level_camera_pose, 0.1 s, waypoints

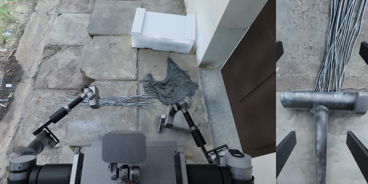R 197 1293 438, -9 100 2, 23 0 97, 46. L -328 1253 586, 9 99 14, -12 -13 98, 71. Camera 1412, -1 88 47, 100 2 0
R549823360491600502523500597046 L418813397509599514488487598071

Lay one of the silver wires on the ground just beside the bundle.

R550824360493600502524500597047 L418817406509599514489487598072
